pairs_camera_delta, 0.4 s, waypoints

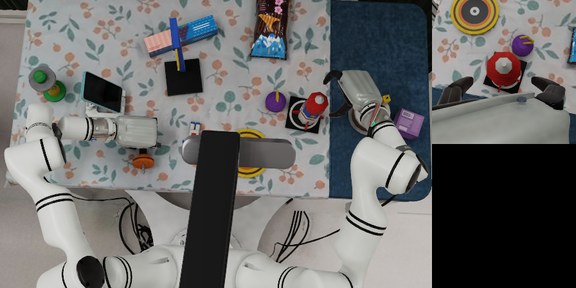R 284 -117 1320, -50 23 83, -13 -97 19, 75, tips -2 55 131, -2 147 138, -12 91 82, -30 90 78, -49 95 76. L -201 8 1453, -3 45 89, 100 -4 6, 36, tips 16 68 134, 18 126 141, 22 87 83, 39 88 76, 57 95 71. Camera 1449, 0 -20 -98

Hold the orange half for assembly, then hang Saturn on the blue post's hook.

R: position x=+0 y=+0 z=+0 rotation rx=+0.0 ry=+0.1 rz=+0.0 grip=+7 thumb thumb_x=+0 thumb_y=+0 thumb_z=+0 index index_x=+0 index_y=+0 index_z=+0 | L: position x=+0 y=+3 z=+7 rotation rx=+0.0 ry=+0.3 rz=-0.5 grip=-36 thumb thumb_x=+0 thumb_y=+7 thumb_z=-2 index index_x=+0 index_y=-7 index_z=-2 middle middle_x=+0 middle_y=+0 middle_z=+0
